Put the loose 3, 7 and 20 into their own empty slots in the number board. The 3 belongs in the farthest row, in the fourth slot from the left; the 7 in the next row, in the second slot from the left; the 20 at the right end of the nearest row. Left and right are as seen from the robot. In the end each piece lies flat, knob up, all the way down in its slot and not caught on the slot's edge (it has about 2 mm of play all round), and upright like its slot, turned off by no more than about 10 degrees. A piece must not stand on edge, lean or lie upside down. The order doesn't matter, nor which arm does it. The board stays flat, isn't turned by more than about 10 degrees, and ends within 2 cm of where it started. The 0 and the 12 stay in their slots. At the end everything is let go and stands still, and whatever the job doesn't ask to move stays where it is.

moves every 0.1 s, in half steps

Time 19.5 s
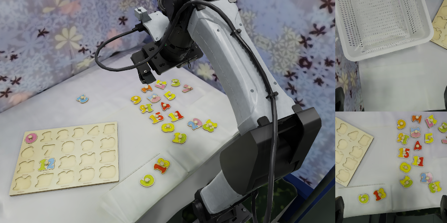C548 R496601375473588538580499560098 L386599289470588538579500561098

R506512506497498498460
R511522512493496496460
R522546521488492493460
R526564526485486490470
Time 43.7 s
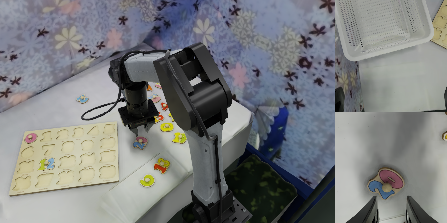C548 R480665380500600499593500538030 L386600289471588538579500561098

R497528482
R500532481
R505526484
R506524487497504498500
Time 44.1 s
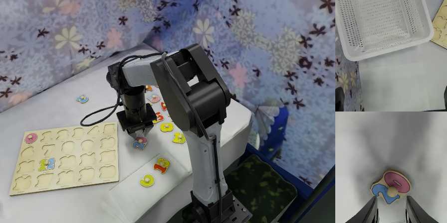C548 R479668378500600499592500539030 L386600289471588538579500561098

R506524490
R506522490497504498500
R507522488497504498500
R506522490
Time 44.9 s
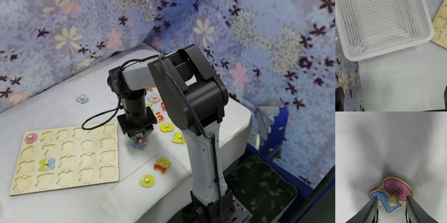C548 R479672378500600499592500539030 L386600289471588538579500561098

R506512490496504500500
R506510490
R506510490
R506510490
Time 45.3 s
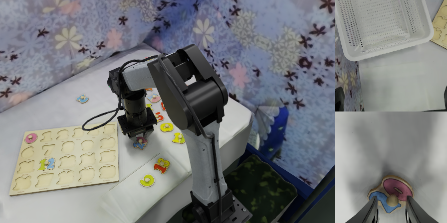C548 R479672378501600498592500539030 L386600289471588538579500561098

R504508493
R502504497
hold
hold
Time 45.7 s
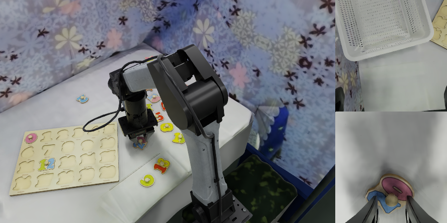C548 R479673377501600498592500538030 L386600289471588538579500561098

hold
hold
hold
R500500500500500500471
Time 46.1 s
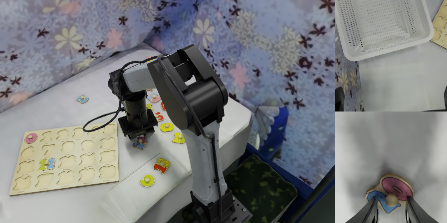C548 R479673377501600497592500538020 L386600289471588538579500561098

R500500500500500500471
R500500500500500500492
R500500500500500500492
R500500500500500500492
R495466508510500506492
R489430514521500516492
R480416502519508515492
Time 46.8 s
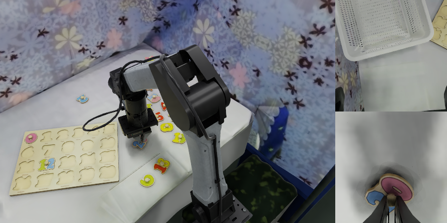C548 R479670378499600501593501538010 L386600289471588538579500561098

R471412489517516511492
R458432466508528505492
R443442455507538504492
R439446454508548505492
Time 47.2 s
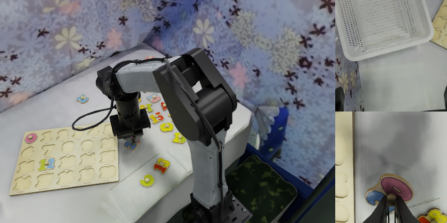C548 R475665371499600500596501529010 L386600289471588538579500561098

R441448458510554504492
R448454462510556504492
R449460465510558504492
R454468468510558504492
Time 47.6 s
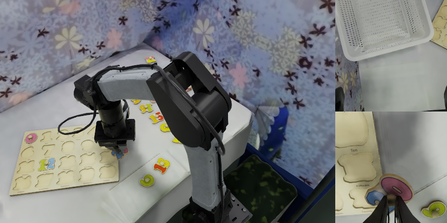C548 R466662360500600499600500502010 L386600289471588538579500561098

R455474469510558504492
R462484474506556502492
R465490478506556502492
R473490490506540502492
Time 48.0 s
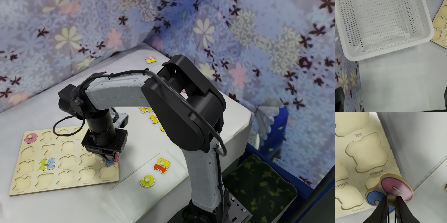C548 R461662354501600499597499477010 L386600289471588538579500561098

R477494492504540500492
R477496495504538500492
R477496495503532502492
R478496498505532503492
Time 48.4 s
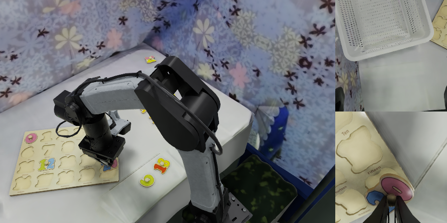C548 R460664352503600498592497461010 L386600289471588538579500561098

R479496499504532505492
R481500497502532504492
R483504497501532503492
R486506496501532503492
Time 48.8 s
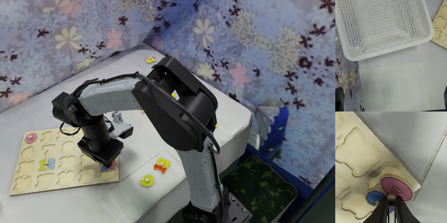C548 R458665351502600498583498445010 L386600289471588538579500561098

R488504497501526503492
R493504496502520501492
R496502495500512500492
R499502494501506498492
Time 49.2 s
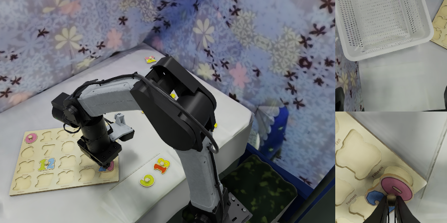C548 R457666352500600498577499436010 L386600289471588538579500561098

R499500494
R499500494
R498500496
R498500496
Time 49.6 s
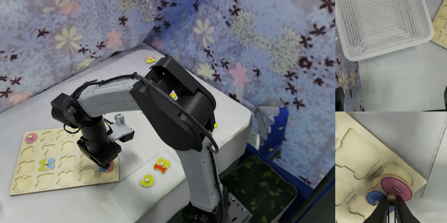C548 R457666351500600498576498436010 L386600289471588538579500561098

hold
hold
hold
hold
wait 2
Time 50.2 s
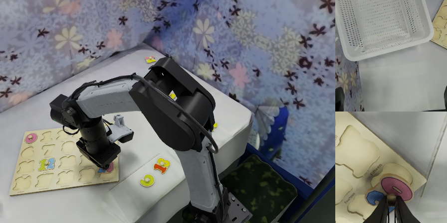C548 R457666351501600498577498436010 L386600289471588538579500561098

hold
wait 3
R500502500
R500506500
R502510497
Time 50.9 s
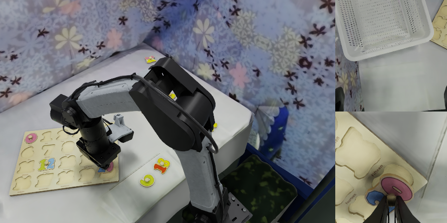C548 R457666351500600499577499436010 L386600289471588538579500561098

R503514495
R506518494
R508518495
R508516495
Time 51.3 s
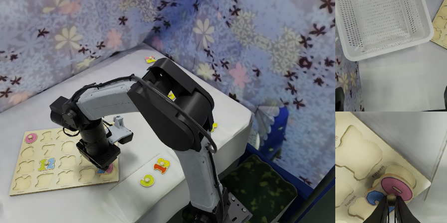C548 R456668351500600499577500436010 L386600289471588538579500561098

R509514494
R508514495
R508512495
R508510495
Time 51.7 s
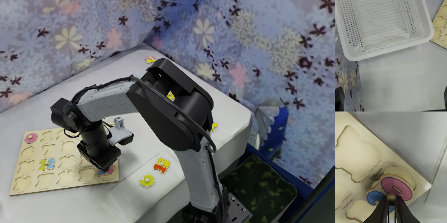C548 R457669351500600499577499436010 L386600289471588538579500561098

R508508495
R507508497
R505506496
R505506496
R505506496
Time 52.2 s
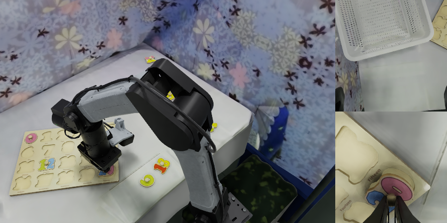C548 R457669350501600499577499436010 L386600289471588538579500561098

R504504498
hold
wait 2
R501504498498500499492
R503510499497500498492
